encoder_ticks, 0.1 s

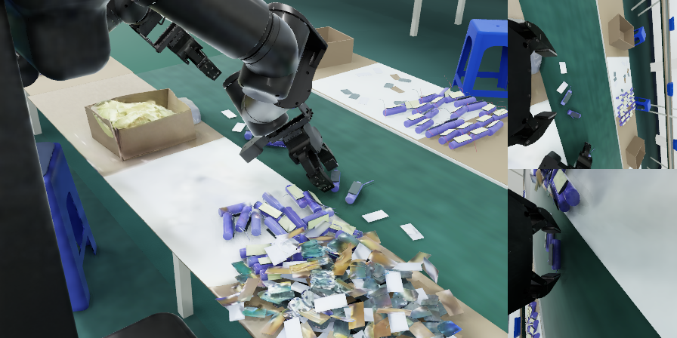R joints -52 -8 109 -63 52 40 73, 489 -106 9, 42 -46 -78, 73 69 -1, 83. L joints 12 12 3 -133 -11 77 -29, 424 262 151, 66 -17 -73, -24 -97 0, 105. Camera -246 -875 655, 49 71 -51, 82 -57 0
1460,1956,3285,1326,2635,2502,2884,83,2182,2181,2082,533,1925,2927,1715,105

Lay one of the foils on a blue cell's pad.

1438,1931,3234,1291,2594,2512,2919,83,2182,2181,2082,533,1925,2927,1715,105
